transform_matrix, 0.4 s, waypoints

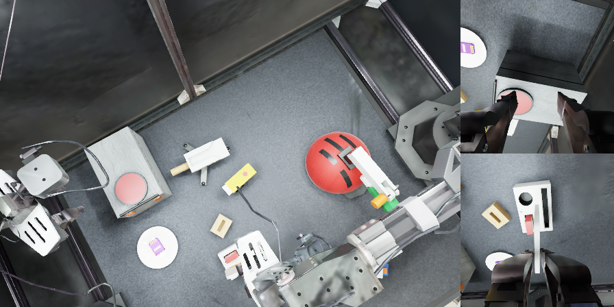R 8 96 141, 4 23 -97, -99 13 -2, 5. L 294 312 192, 6 -25 -96, 97 23 0, 44. Camera 131 52 753, 15 -8 -99, -51 -86 0
right matrix: -0.121 -0.992 0.045 0.008 -0.964 0.128 0.233 0.096 -0.237 -0.015 -0.971 0.141; gripper: 0.005
left matrix: -0.219 0.974 0.064 0.294 0.940 0.228 -0.255 0.312 -0.263 0.004 -0.965 0.192; gripper: 0.044

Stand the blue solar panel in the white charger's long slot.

right matrix: -0.041 -0.999 0.029 -0.003 -0.981 0.046 0.191 0.095 -0.192 -0.021 -0.981 0.123; gripper: 0.000
left matrix: -0.218 0.974 0.063 0.294 0.940 0.227 -0.254 0.312 -0.262 0.004 -0.965 0.192; gripper: 0.045
